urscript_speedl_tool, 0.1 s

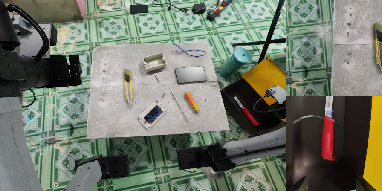R 649 697 159, 13 98 14, 84 -19 50, 47. L -201 373 178, -4 89 46, 100 1 8, 97. Camera 668, 4 95 29, 100 -4 0

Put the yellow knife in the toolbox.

speedl(in_tool([0.038, -0.035, -0.092, 0.02, 0.00, 0.06]), a=5) # right
rq_move(80) # right
speedl(in_tool([0.000, 0.000, 0.000, 0.00, 0.00, 0.00]), a=5) # left
rq_move(0) # left
